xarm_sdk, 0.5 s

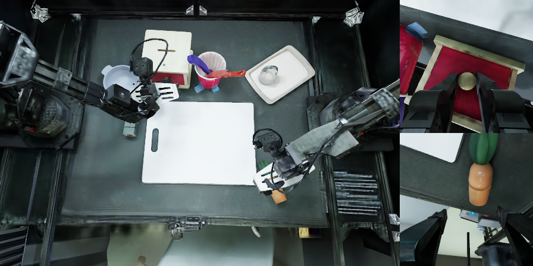R -209 -231 97, -25 -7 -97, 36 -93 -2, 59. L 123 94 57, 75 -25 -61, 3 94 -34, 19. Camera -240 -10 775, 26 -1 -97, 1 -100 1
right.set_servo_cartesian([-208.9, -231.2, 96.8, -178.7, 15.0, 21.5])
right.set_gripper_position(818)
left.set_servo_cartesian([123.1, 94.5, 57.4, -151.1, 45.7, -160.5])
left.set_gripper_position(265)

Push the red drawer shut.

right.set_servo_cartesian([-216.1, -247.3, 80.6, -180.4, 14.8, 21.1])
right.set_gripper_position(825)
left.set_servo_cartesian([123.0, 94.4, 57.5, -151.1, 45.7, -160.5])
left.set_gripper_position(0)
